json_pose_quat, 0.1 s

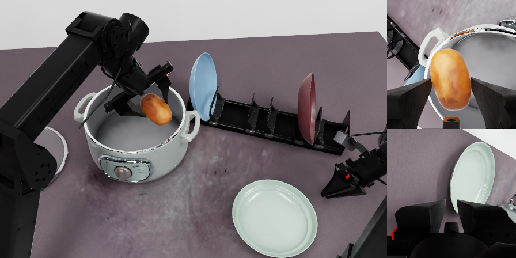R 208 -350 70, -12 67 -74, -13 73 68, 19. L 393 42 191, 11 -37 -92, -33 86 -38, 57. Camera -165 -5 753, 65 -5 -76, -7 -100 1
{"right": {"position": [0.208, -0.350, 0.070], "rotation": [0.033, 0.081, -0.928, -0.362], "gripper": 0.019}, "left": {"position": [0.393, 0.042, 0.191], "rotation": [0.024, -0.176, 0.965, -0.195], "gripper": 0.057}}

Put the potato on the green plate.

{"right": {"rotation": [0.033, 0.081, -0.928, -0.361], "gripper": 0.020}, "left": {"position": [0.347, -0.015, 0.205], "rotation": [0.015, -0.172, 0.962, -0.211], "gripper": 0.016}}
